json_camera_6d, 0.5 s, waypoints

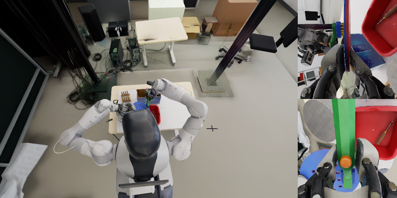R -13 -10 1170, -43 37 83, 90 20 38, 28. L -119 78 1080, 88 9 47, -39 71 59, 7. Camera 1294, 0 -49 -87
{"right": {"position": [-0.013, -0.010, 1.170], "rotation": [0.026, -0.909, 0.416, 0.902, 0.201, 0.382], "gripper": 0.028}, "left": {"position": [-0.119, 0.078, 1.080], "rotation": [0.275, 0.701, -0.658, -0.390, 0.707, 0.590], "gripper": 0.007}}

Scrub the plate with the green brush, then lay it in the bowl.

{"right": {"position": [-0.059, -0.001, 1.140], "rotation": [0.018, -0.912, 0.411, 0.902, 0.192, 0.387], "gripper": 0.000}, "left": {"position": [-0.119, 0.078, 1.080], "rotation": [0.275, 0.701, -0.659, -0.391, 0.707, 0.589], "gripper": 0.000}}
